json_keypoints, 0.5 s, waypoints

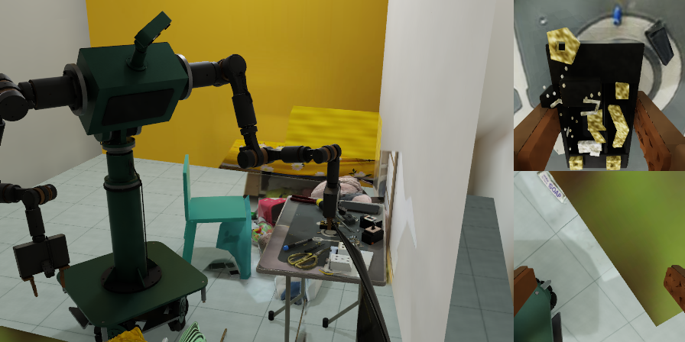R 363 -413 -15, 25 -1 -97, -1 -100 1, 72. L 640 503 25, 0 0 -100, 62 -79 0, 33. Base. Head 36 58. Camera 1788 -746 843, -74 58 -34, 62 78 0
{"right": {"points": [333.6, -411.5, 101.1, 363.6, -366.9, -15.6, 362.9, -458.8, -14.8]}, "left": {"points": [640.2, 503.3, 145.1, 655.9, 482.0, 25.2, 623.5, 523.5, 25.1]}, "base": [0.0, 0.0, 0.000], "head": [0.623, 1.013]}

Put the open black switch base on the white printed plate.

{"right": {"points": [333.3, -411.8, 101.1, 363.5, -367.1, -15.6, 362.8, -459.1, -14.7]}, "left": {"points": [640.3, 503.7, 140.6, 654.2, 484.9, 20.6, 625.5, 521.6, 20.6]}, "base": [-0.3, -0.1, 0.000]}
